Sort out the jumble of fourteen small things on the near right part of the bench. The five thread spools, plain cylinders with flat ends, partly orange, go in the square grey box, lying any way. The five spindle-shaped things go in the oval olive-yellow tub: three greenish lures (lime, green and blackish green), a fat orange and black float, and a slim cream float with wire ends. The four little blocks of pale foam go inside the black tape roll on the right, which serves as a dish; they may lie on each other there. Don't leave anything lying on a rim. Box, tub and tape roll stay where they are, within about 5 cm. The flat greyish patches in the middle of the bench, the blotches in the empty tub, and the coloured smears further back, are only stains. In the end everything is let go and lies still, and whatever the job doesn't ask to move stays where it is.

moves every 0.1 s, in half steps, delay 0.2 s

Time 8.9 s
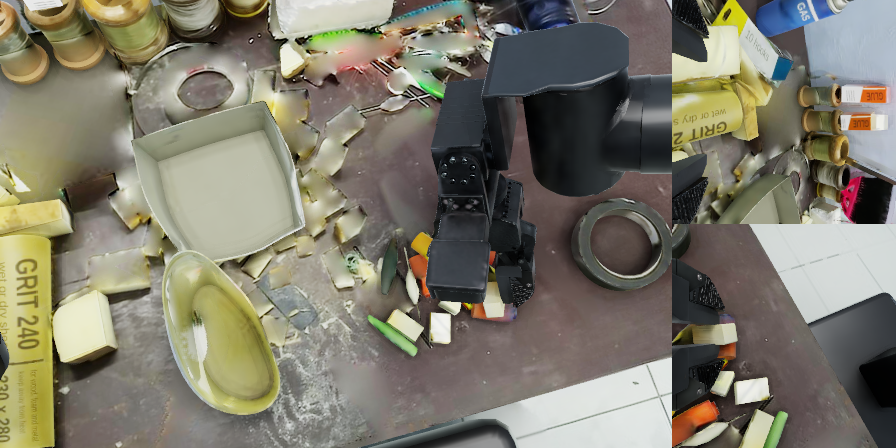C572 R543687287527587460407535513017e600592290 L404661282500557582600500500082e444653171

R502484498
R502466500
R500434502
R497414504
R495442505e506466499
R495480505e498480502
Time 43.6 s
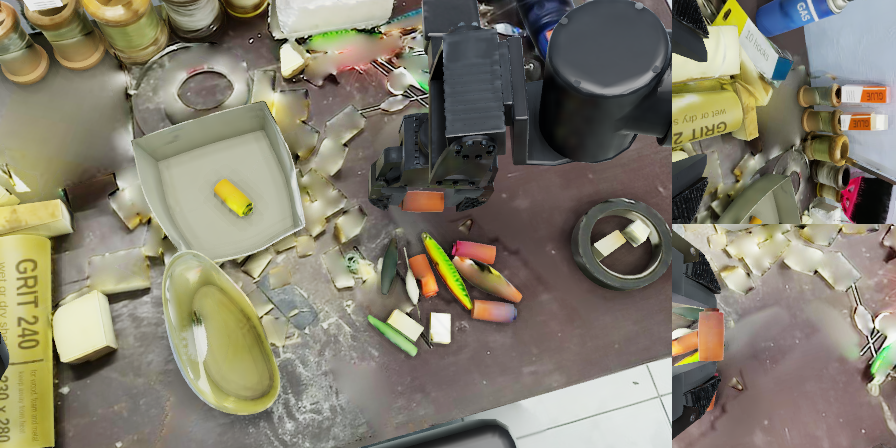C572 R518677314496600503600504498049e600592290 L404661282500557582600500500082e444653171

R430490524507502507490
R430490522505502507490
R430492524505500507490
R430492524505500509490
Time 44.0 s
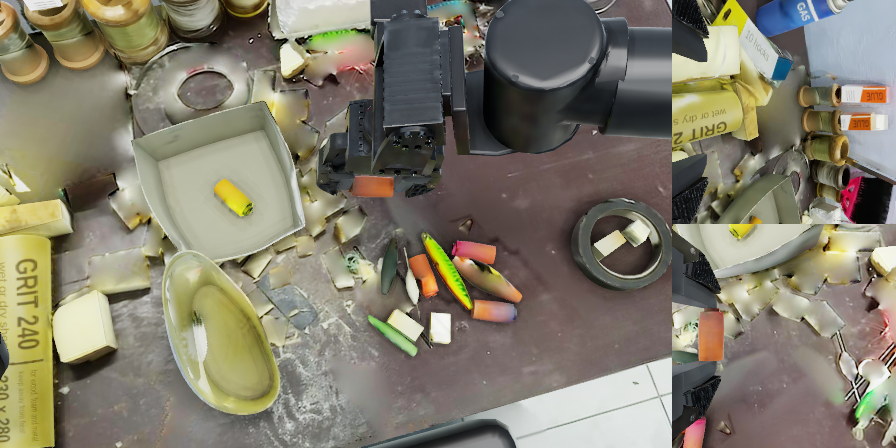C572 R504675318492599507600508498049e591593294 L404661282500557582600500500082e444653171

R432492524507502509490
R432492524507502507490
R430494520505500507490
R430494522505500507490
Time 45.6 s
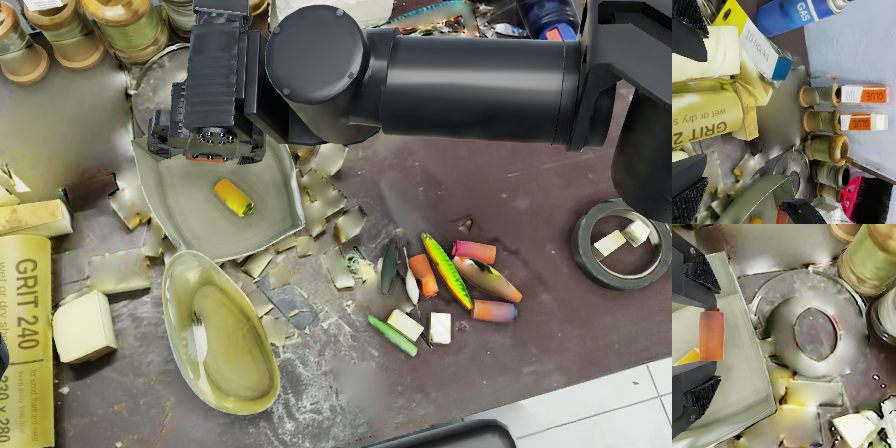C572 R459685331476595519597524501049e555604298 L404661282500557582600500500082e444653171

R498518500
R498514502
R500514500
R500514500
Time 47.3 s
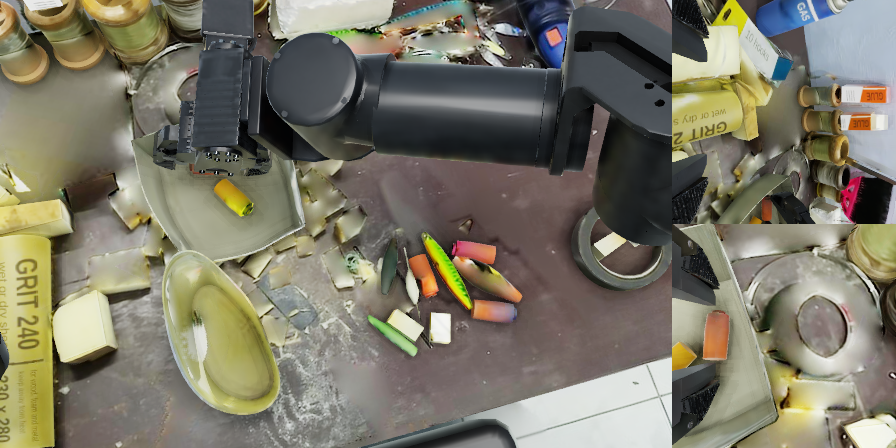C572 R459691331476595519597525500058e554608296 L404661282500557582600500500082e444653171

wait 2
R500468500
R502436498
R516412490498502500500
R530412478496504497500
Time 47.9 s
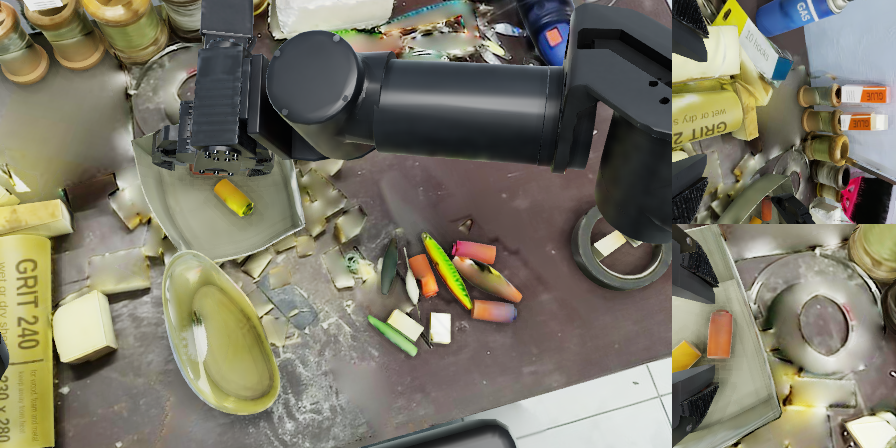C572 R460686330477596518597524500058e556606297 L404661282500557582600500500082e444653171

R541442466496504497500
R547470458496502497500e553502500
R553492453495504495496
R551498453492504497500
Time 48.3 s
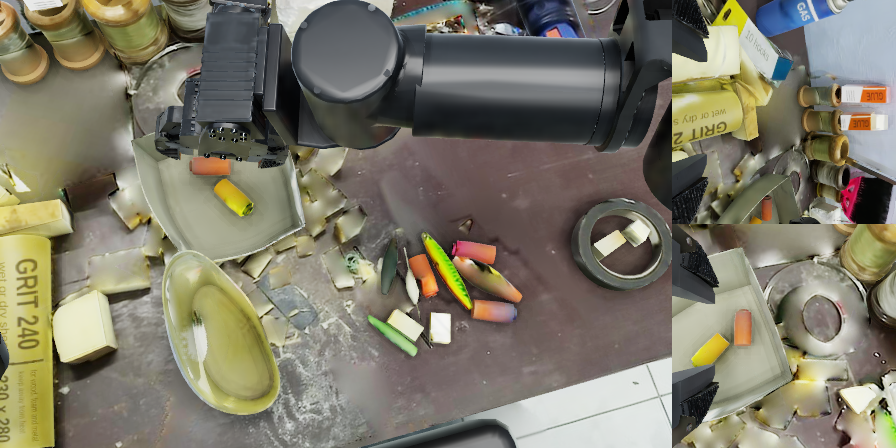C572 R468675325480597516598521497058e565602298 L404661282500557582600500500082e444653171

R553498453492504497493
R557500454495504495495
R554500451495504495493e545486497
R554500451495504495495e543482496
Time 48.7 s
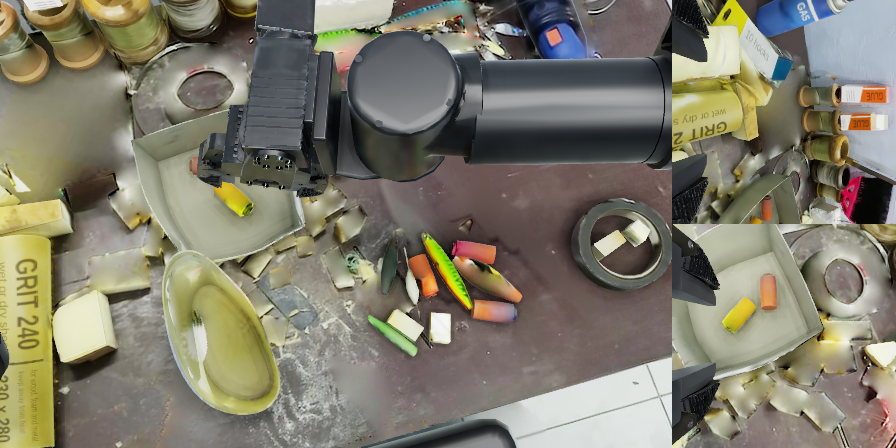C572 R479675316484598513598517492053e575603297 L404661282500557582600500500082e444653171

R557500456495502493493
R557500454495502493495
R557502454495504495494
R558504452495504495495
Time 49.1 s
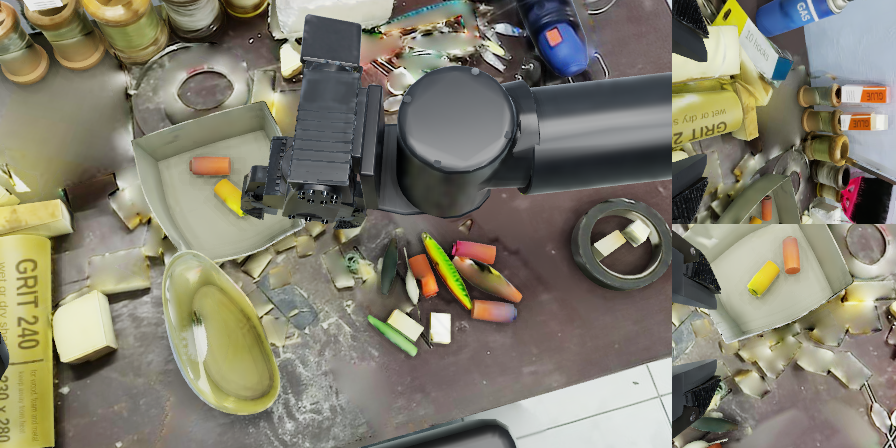C572 R491675307488599509599513489046e584601295 L404661282500557582600500500082e444653171

R558504452495504493493e540482490
R556504452495504493495e536478491
R557502454495504493494
R557504454495504493495
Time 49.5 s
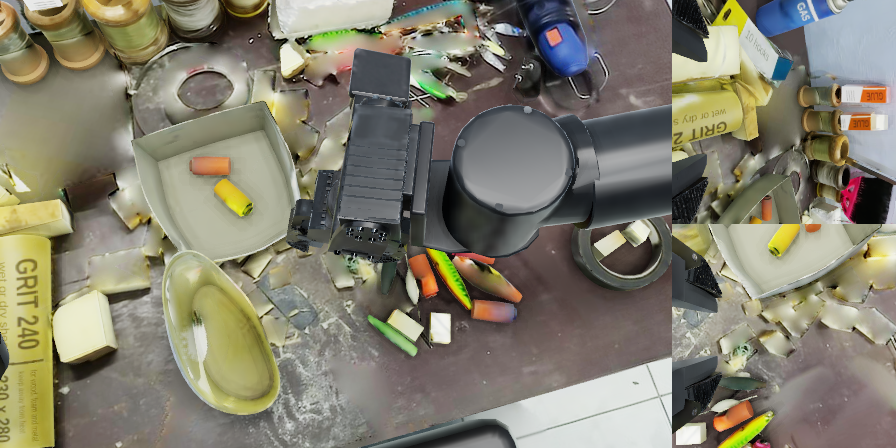C572 R503675297493600506598508485040e593600292 L404661282500557582600500500082e444653171

R558504452495504493493
R558506452493504495495
R555508456495504495495e537482483
R548506461497504495500e528480486
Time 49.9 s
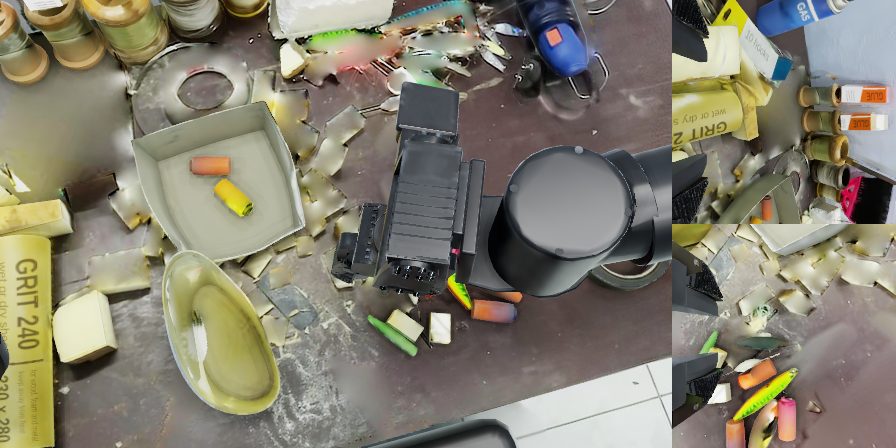C572 R513676289497600503598504482034e600598289 L404661282500557582600500500082e444653171

R537504469497502495500
R528504476
R523504481
R523504481
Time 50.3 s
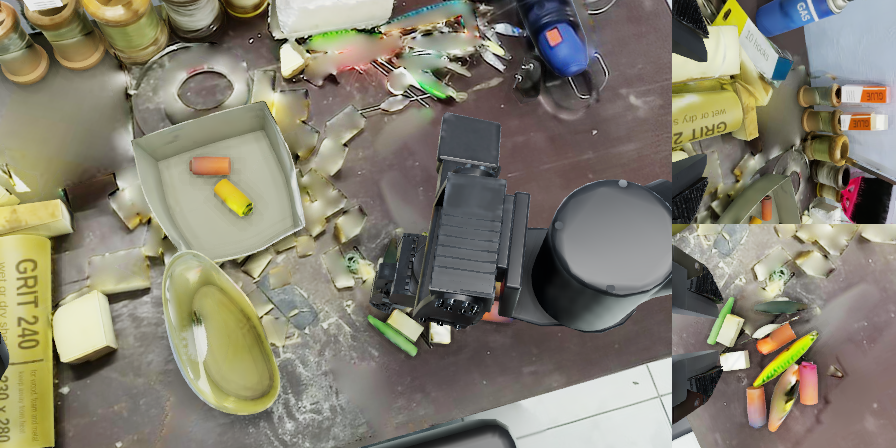C572 R521677283499600501598501480031e605596286 L404661282500557582600500500082e444653171

R518502485e510482498
R512502490e504478503
R511500494
R511502494
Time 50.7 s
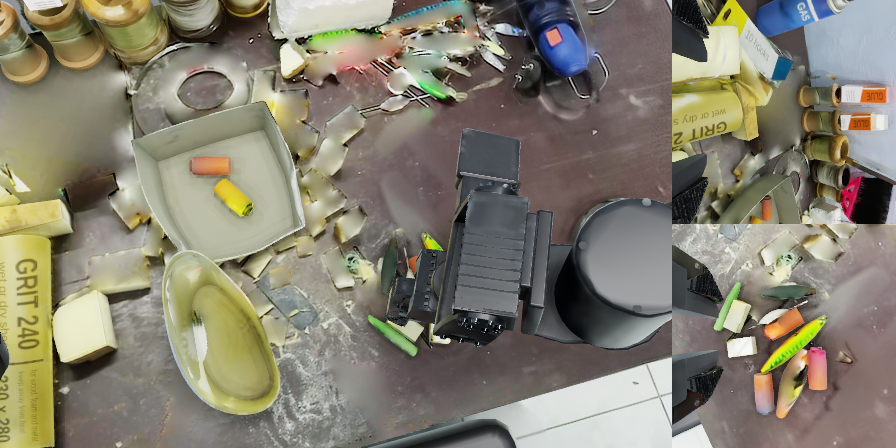C572 R525678280499600500598501480031e608594285 L404661282500557582600500500082e444653171

R511502494
R509502493
R509502491e502488500
R507500493e499486504
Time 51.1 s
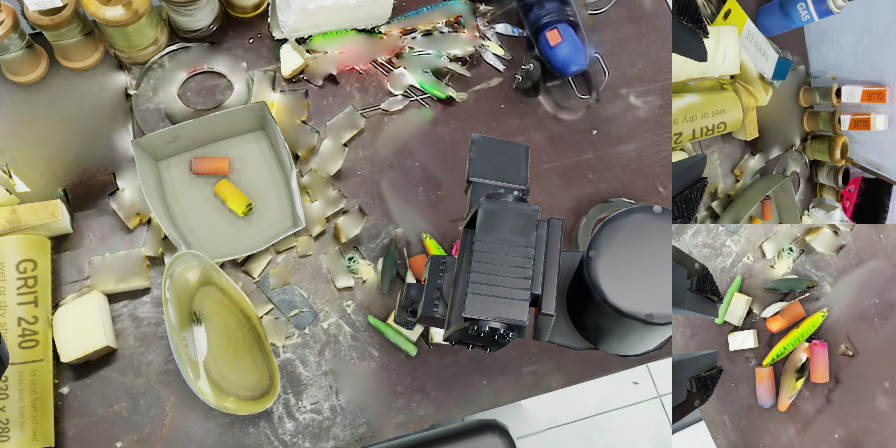C572 R527678279499600500598501480031e609592284 L404661282500557582600500500082e444653171

R504498499
hold
hold
hold
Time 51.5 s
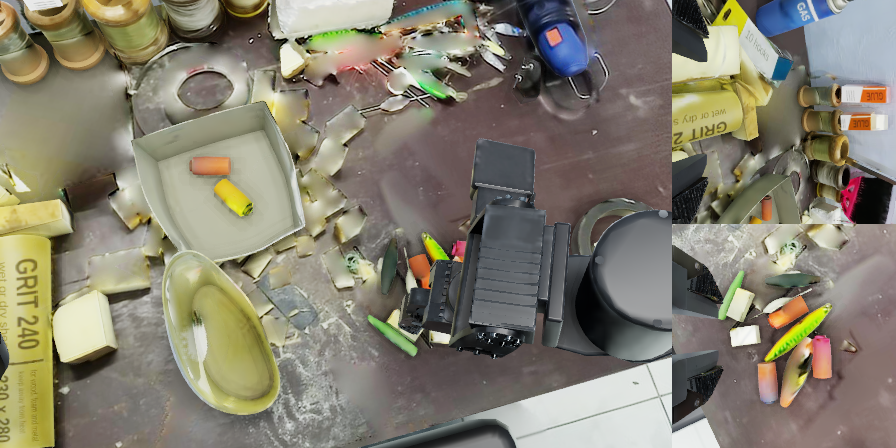C572 R527678278499600500598501480031e609591284 L404661282500557582600500500082e444653171

R504516517
R507534535498502500500
R511548534
R509554522
R505550505
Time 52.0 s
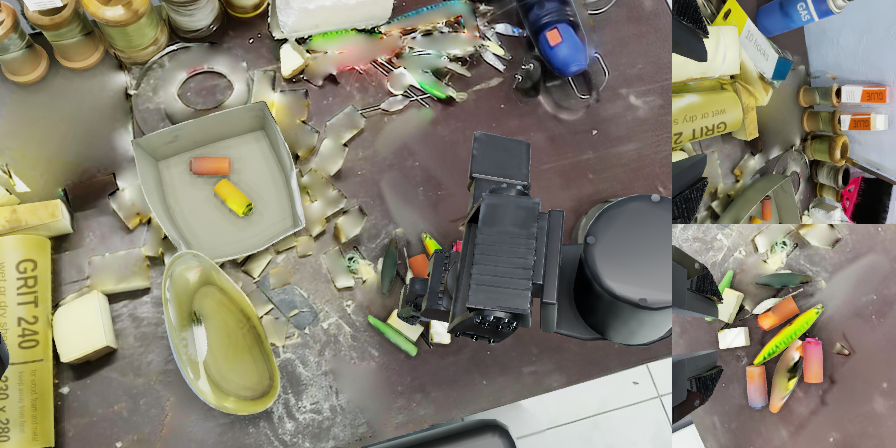C572 R528684283499600500598501479031e609592284 L404661282500557582600500500082e444653171

R504540499
R502530498
R502524500
R502514500500500498480
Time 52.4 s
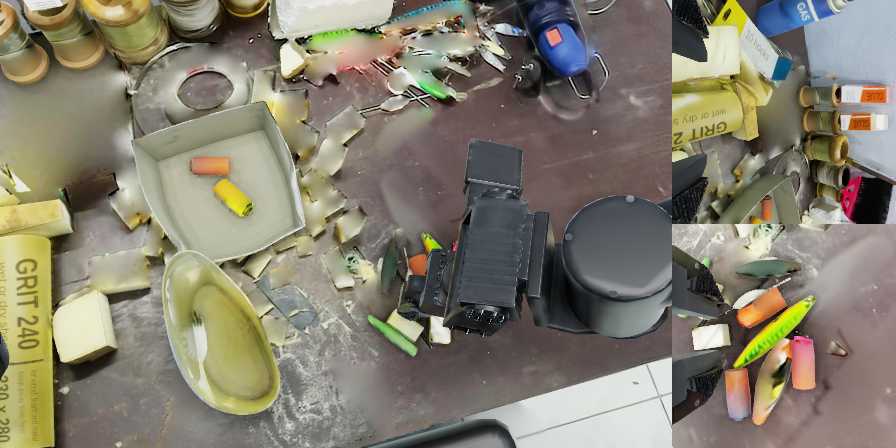C572 R528692283499600500598501479031e608595285 L404661282500557582600500500082e444653171

R502506500500500498480
R502502500500500500484
R502502500500500500490
R502502500500500500490
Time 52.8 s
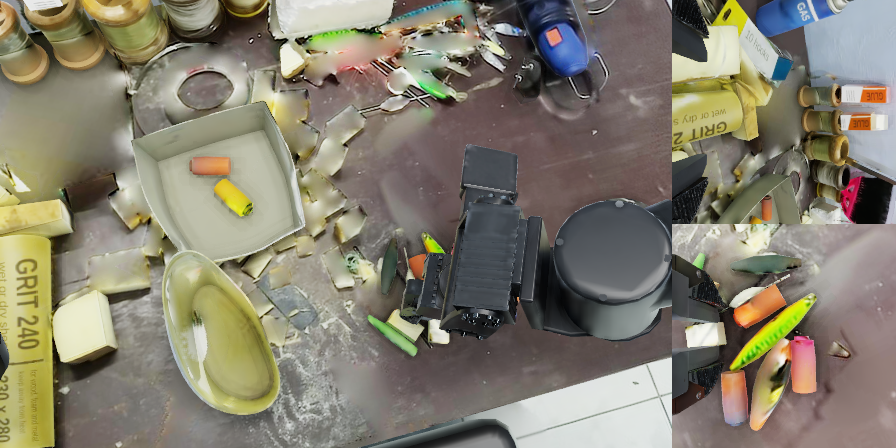C572 R528693283500600500598500479022e607595285 L404661282500557582600500500082e444653171

R502502500500500498490
R502484500
R502466500
R499434504
R497412506
R495440507
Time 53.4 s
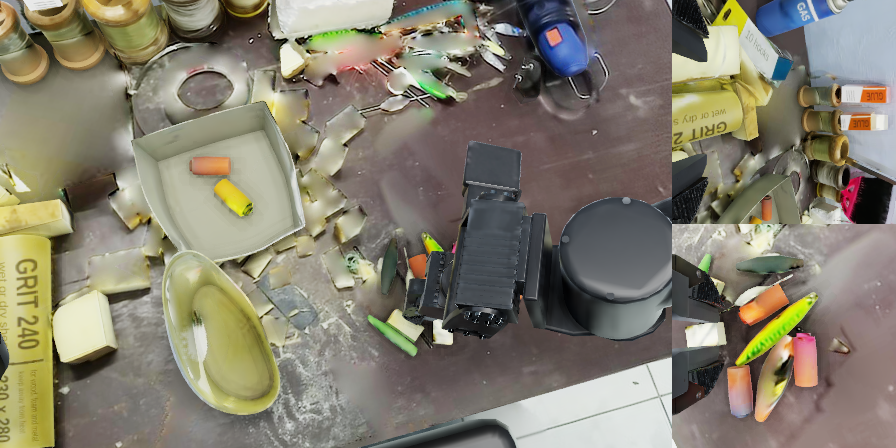C572 R529685283501600499598499479022e609593285 L404661282500557582600500500082e444653171

R495478505
hold
hold
hold
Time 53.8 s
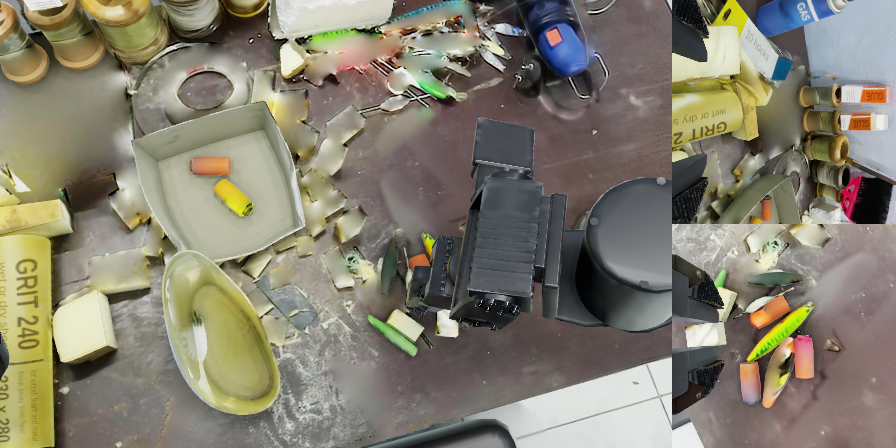C572 R529680283500600500598500479022e612590282 L404661282500557582600500500082e444653171

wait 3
R523500509500490500490
R546502515500480500490
R552504520502472500490
R542504514500464500490
R536504513500462500490
R534504517500462500490
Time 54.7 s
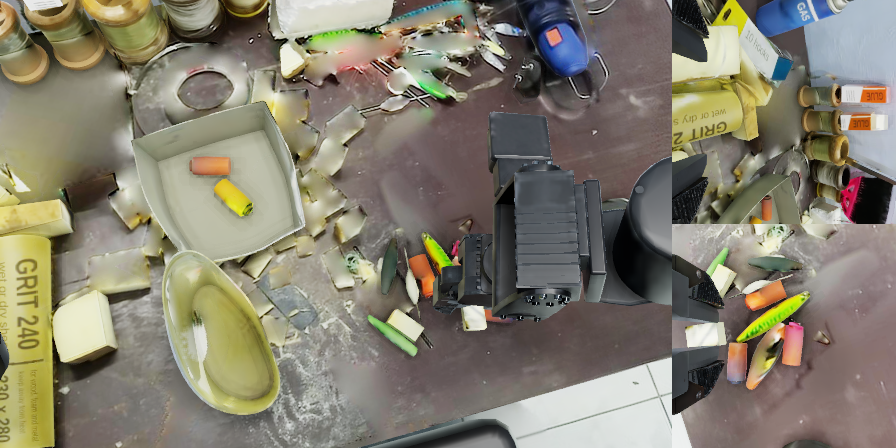C572 R537680285500600500600500501022e617587277 L404661282500557582600500500082e444653171

R534504515500462500490
R536502515500464500490
R536502513500464500490
R534504513500462500490
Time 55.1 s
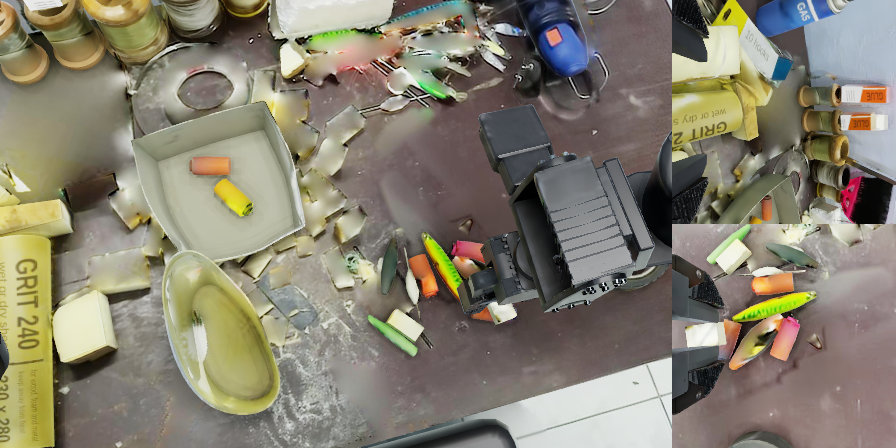C572 R544680288500600500596501529022e620585275 L404661282500557582600500500082e444653171

R534504513500462498490
R534502513500462498490
R532502513500462500490
R530502515500462500490
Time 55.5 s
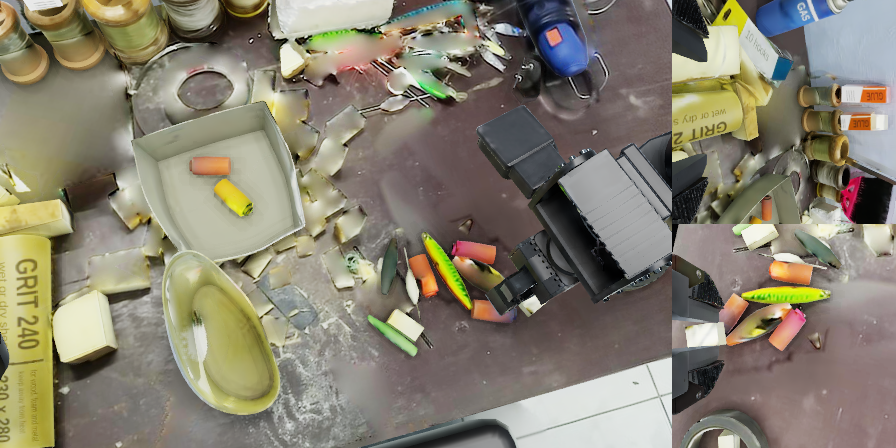C572 R551681290500600500583500555022e621584274 L404661282500557582600500500082e444653171

R530500515500462500490
R530500513500462500490e502506498
R530500513500462500490e503508496
R531502511498462500490
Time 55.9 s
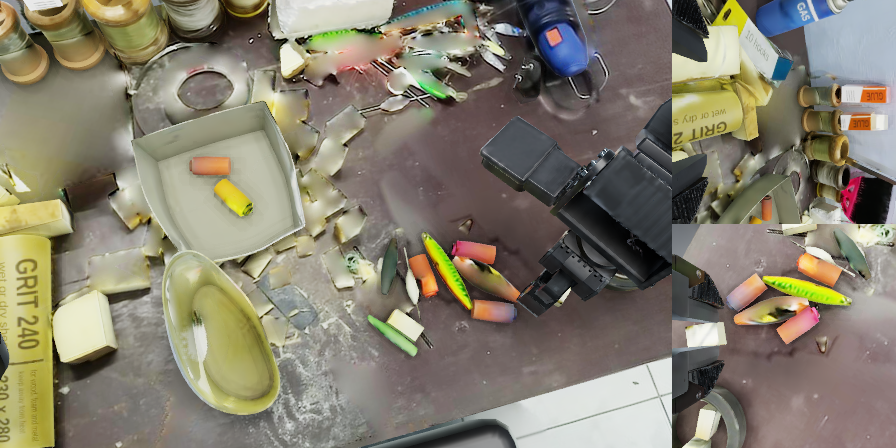C572 R558682292500600500561500579022e621583274 L404661282500557582600500500082e444653171

R529500508500462500490
R529498506500462502490
R528500502498462502490
R528500502498462500490
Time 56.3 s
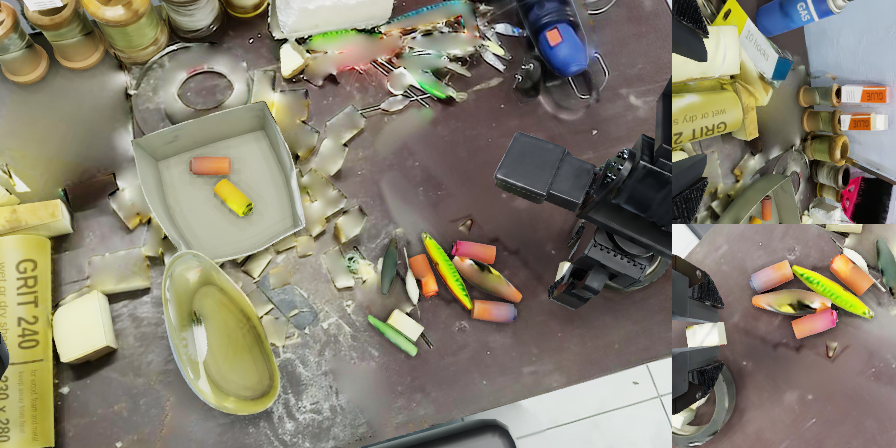C572 R565682295500600501540499592022e622584272 L404661282500557582600500500082e444653171

R527500498498460500490
R529502494498460500490
R529504492496458501490
R532506491496456499490
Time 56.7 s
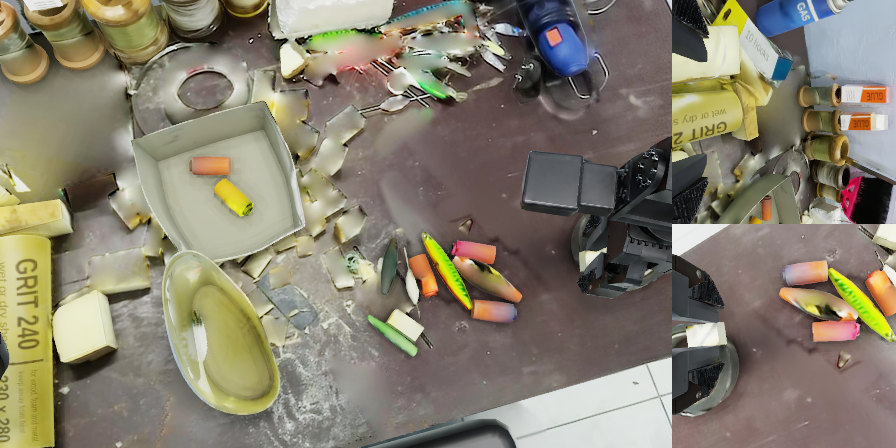C572 R571682298500600502515498599022e627584265 L404661282500557582600500500082e444653171

R538508491494452499490e536514422
R542510490494452499490e532514420
R546516489494464497490e524508437
R538520491494484497490
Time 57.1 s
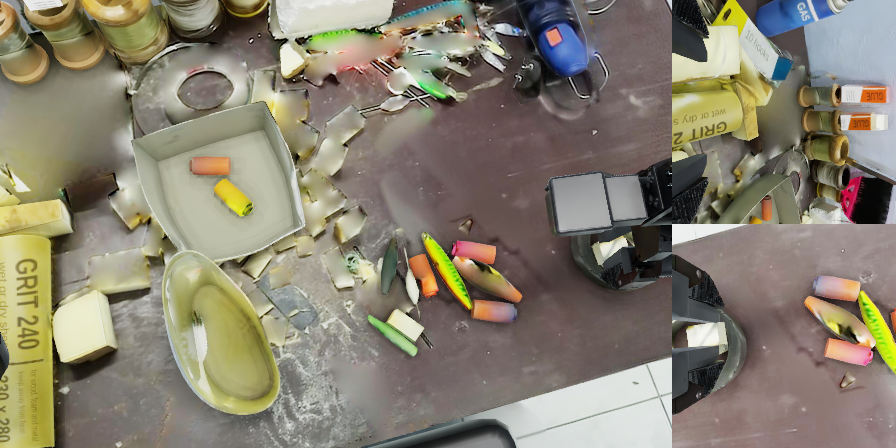C572 R576682300499600502484498599022e633585254 L404661282500557582600500500082e444653171

R524516502498490500490
R522512503498492500490
R516510498
R508510497
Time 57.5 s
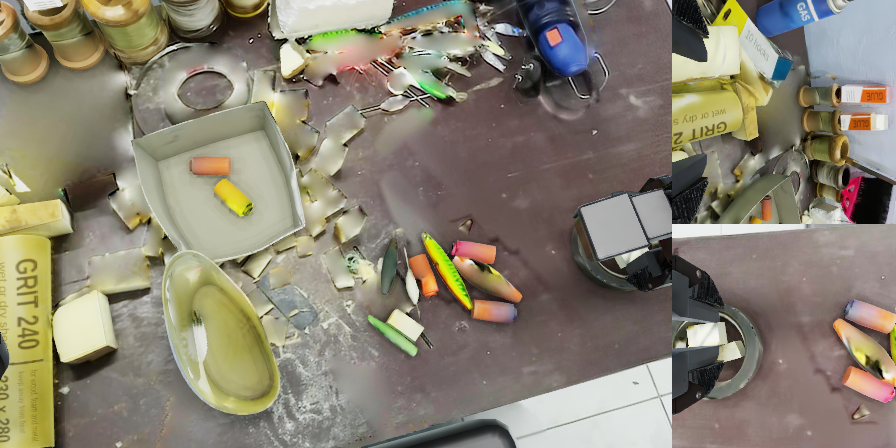C572 R582685300500600500474499596022e635586246 L404661282500557582600500500082e444653171

R505512497
R504514499
R502516498
R501516496
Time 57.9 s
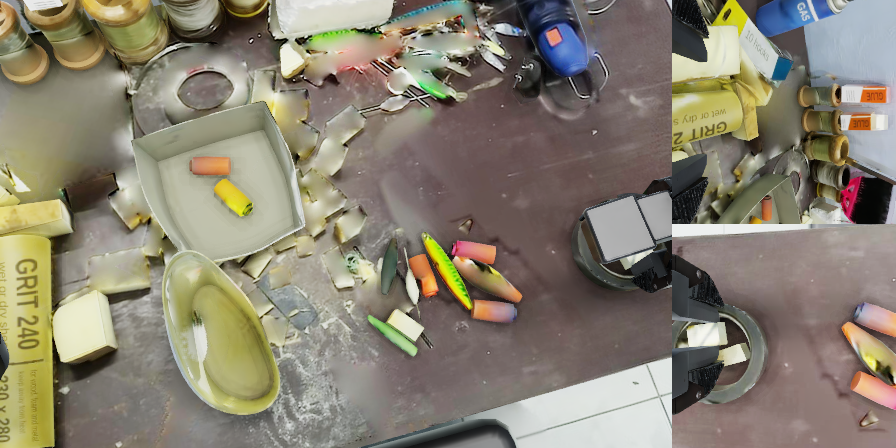C572 R583686300500600500474500596022e635586246 L404661282500557582600500500082e444653171

R501512496
R501506496
hold
hold
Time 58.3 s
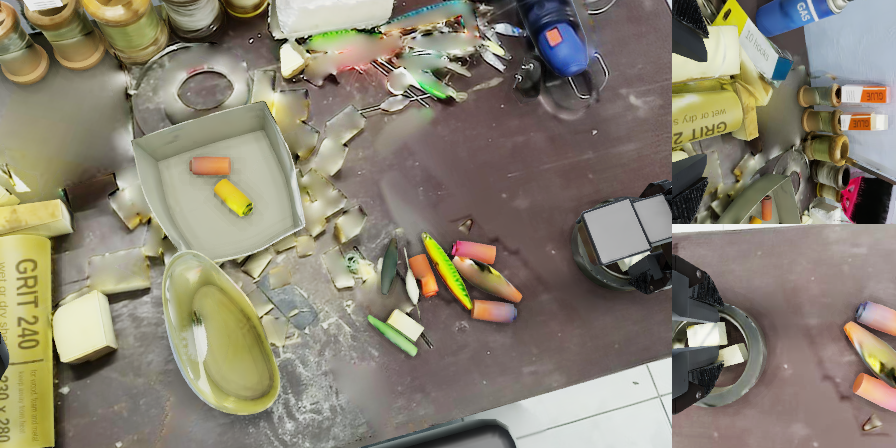C572 R583688300500600500474500596022e635586247 L404661282500557582600500500082e444653171

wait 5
R502500500500500500514
R502500500500500500508
R500500500500500500506
hold
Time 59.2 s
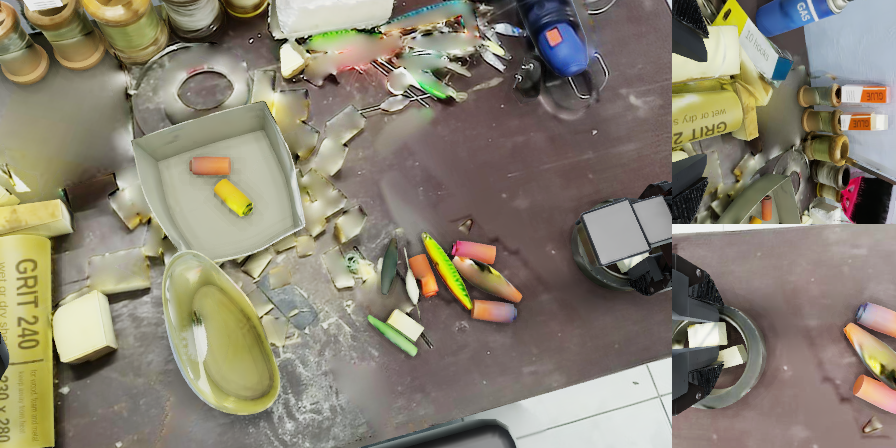C572 R583688300500600500474500596028e635586247 L404661282500557582600500500082e444653171

hold
hold
R482488499
R462476498500498500500
R437474501502492500507
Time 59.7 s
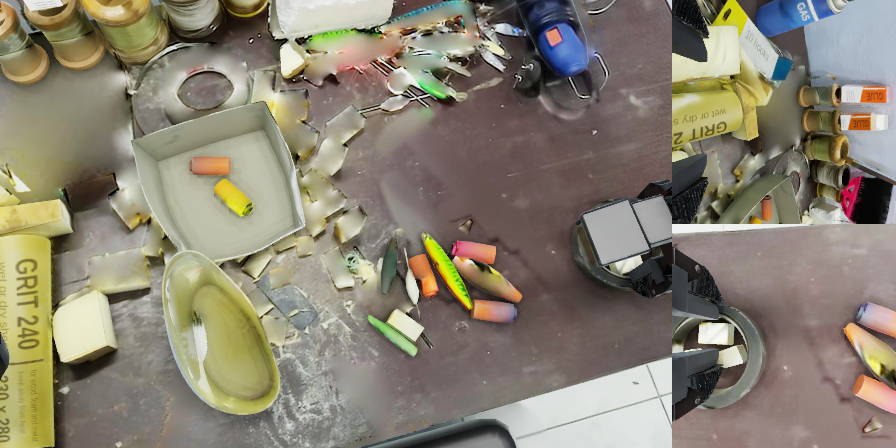C572 R581687299500600499474501597029e634586250 L404661282500557582600500500082e444653171

R431480502502490500507
R429486502502490502512
R431486504502490502509
R429486504502490500513
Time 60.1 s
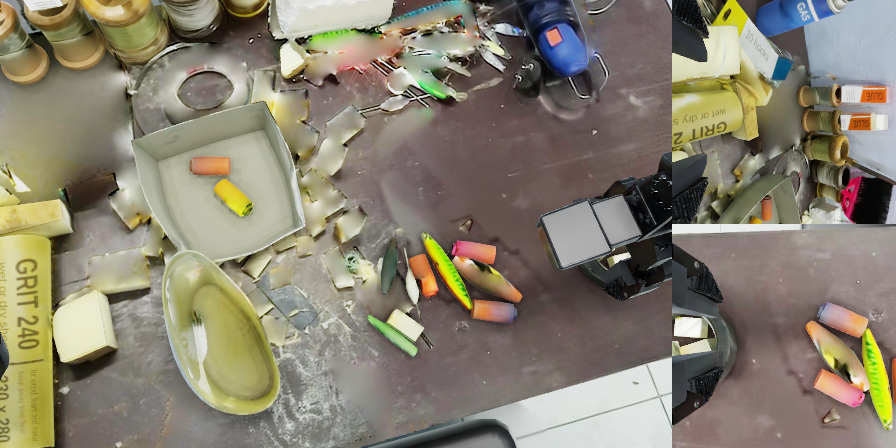C572 R570685299500600499470501595036e630586259 L404661282500557582600500500082e444653171

R429486504502490500509
R429488502502492500513
R431490500502492500509
R429490502502490502513e452520552
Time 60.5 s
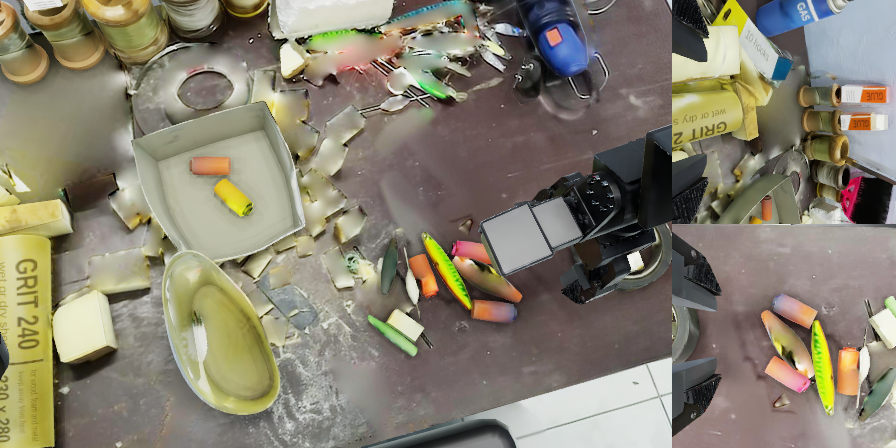C572 R556683299501600499464501593048e622586271 L404661282500557582600500500082e444653171

R429490502502490502509e451524547
R434492498500492502512
R441492499500494500508
R455494503500496500505
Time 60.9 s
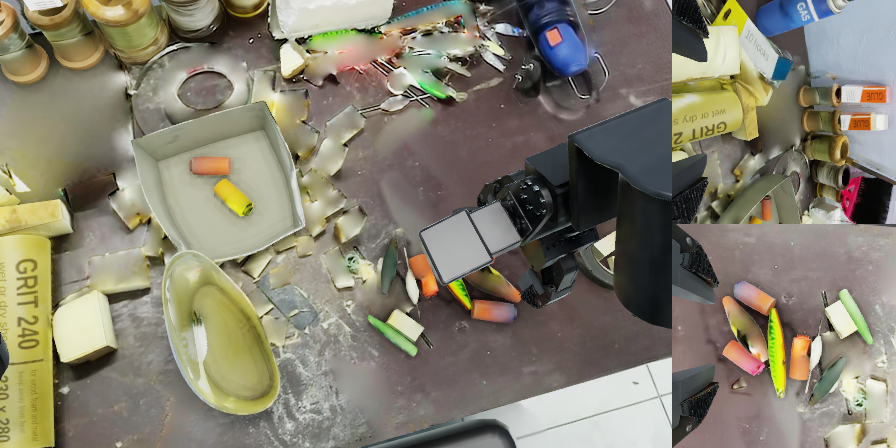C572 R543681298500600499458501591061e613589281 L404661282500557582600500500082e444653171

R463496503
R471496504
R475496502502498500500
R479496503
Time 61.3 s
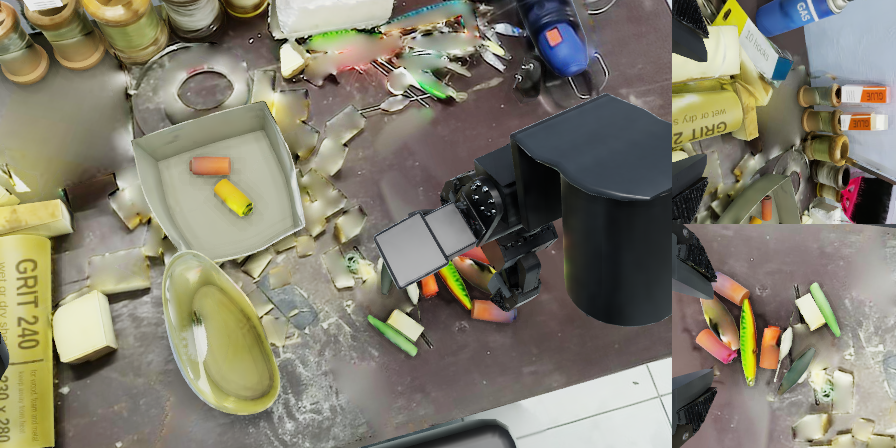C572 R535681298501600499456501590066e605591288 L404661282500557582600500500082e444653171

R486498502
R487498504
R487498504
R486498502
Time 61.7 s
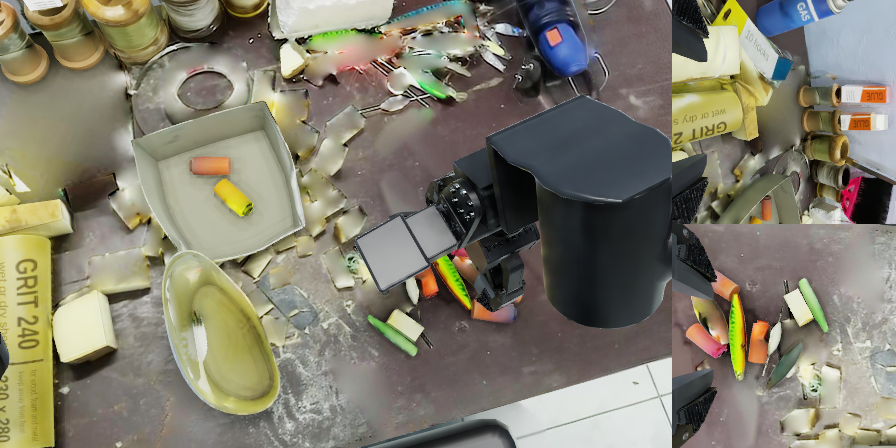C572 R532681298501600500456501590066e602592289 L404661282500557582600500500082e444653171

R486498502
R488498502
R492498503
R495498503
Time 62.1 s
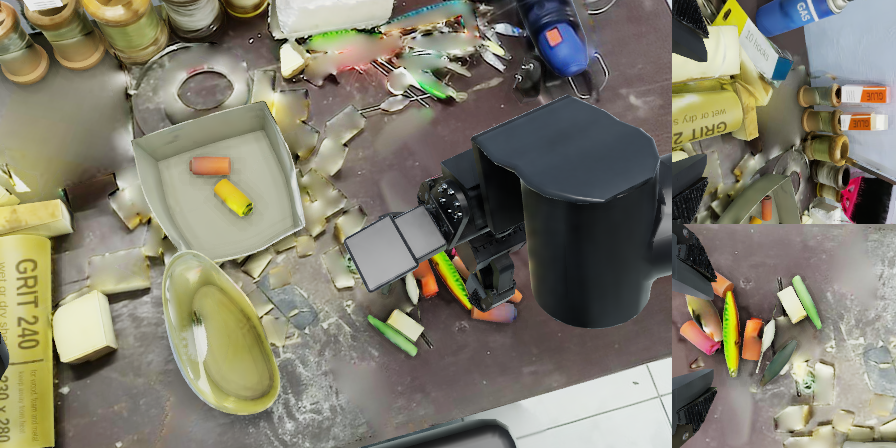C572 R530681298501600500456501590066e600592290 L404661282500557582600500500082e444653171

R497498504
R498498502
R498498502
R498498502
R498498502
R498498502
R498498502
R498498502
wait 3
R483516491
R466532485
R474548484498502500500
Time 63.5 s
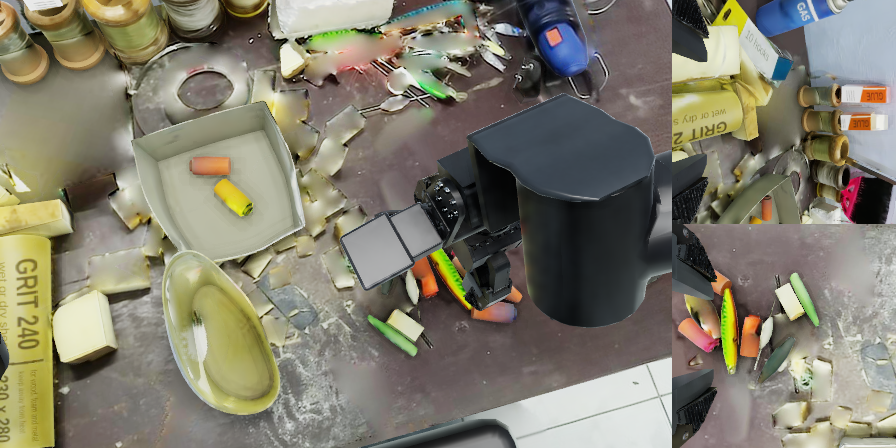C572 R528681298500600501456500590066e598594291 L404661282500557582600500500082e444653171

R489554492
R499548496
R501540496
R502530498
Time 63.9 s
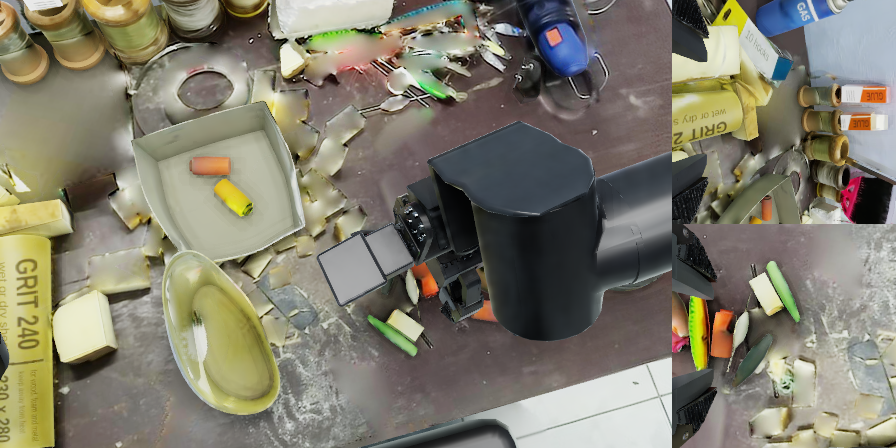C572 R524690296500600500457500590066e594600292 L404661282500557582600500500082e444653171

R504524499
R502514498500500500473
R502508498500500500473
R502502498500500500478
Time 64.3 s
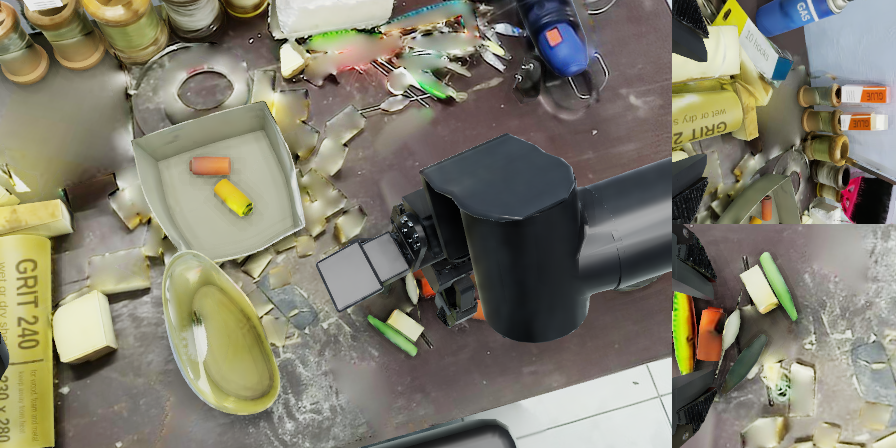C572 R524695296500600500457500590062e593603291 L404661282500557582600500500082e444653171

R502502500500502500489
R502502500500502500489
R502502498500500498489
R504484499
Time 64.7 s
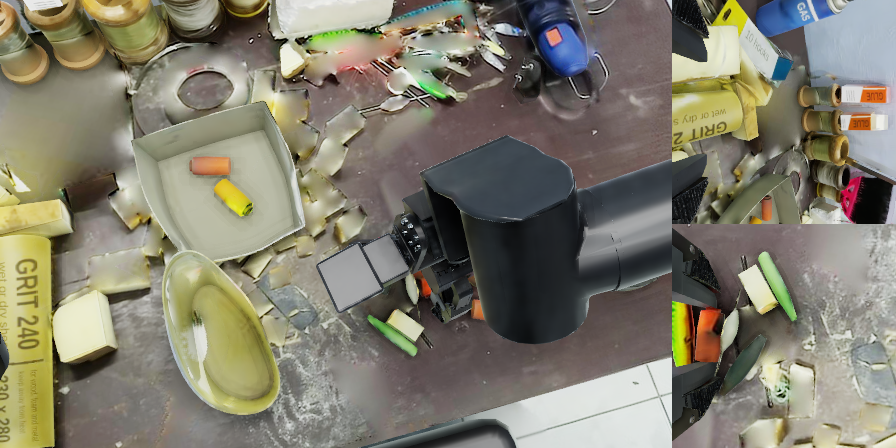C572 R524695296499600500457500590050e593603291 L404661282500557582600500500082e444653171

R504468499
R502436500
R500414502
R497440508
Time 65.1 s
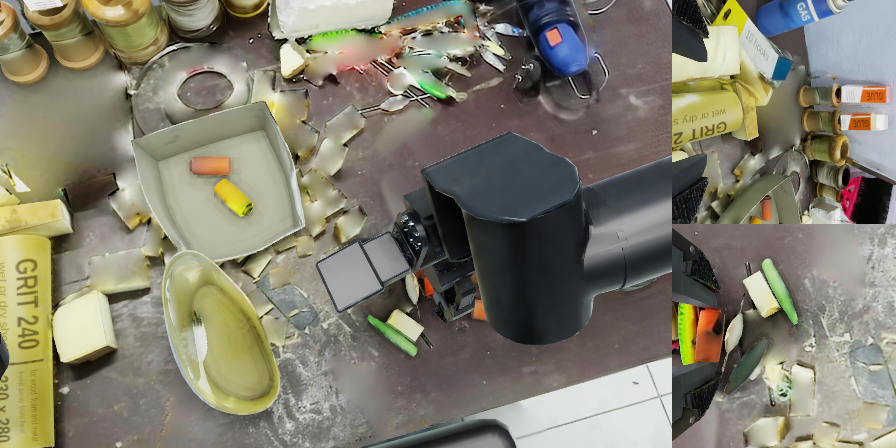C572 R525689295501600499457501590050e593600292 L404661282500557582600500500082e444653171

R497480506
hold
hold
hold
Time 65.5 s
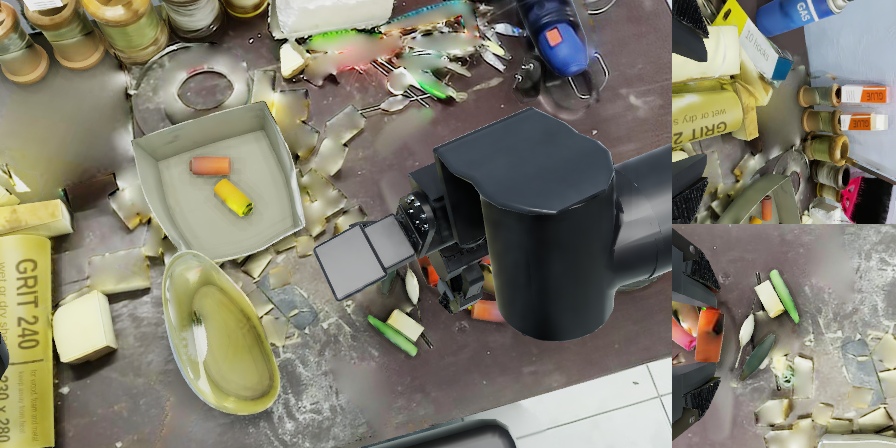C572 R524681296500600500457500590050e593596294 L404661282500557582600500500082e444653171

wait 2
R482492510
R462482523500500502490
R446478538503500505490
R441480542505502505490
R440484540505500507490
R442486540505500507490
